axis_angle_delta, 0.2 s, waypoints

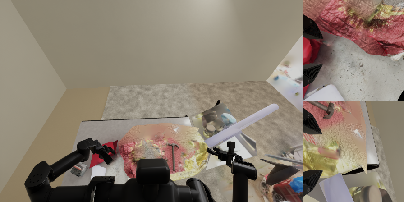R 397 -499 172, 67 37 -64, 20 -92 -33, 70. L 313 355 163, 13 -12 -98, -71 68 -18, 49. Camera -97 -16 1268, 69 3 -72, 3 -100 -1

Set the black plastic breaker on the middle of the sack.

right gripper: 7.0
left position: -1.6 7.8 0.1; rotation: 0.23 0.31 0.92 6.5; gripper: 5.0
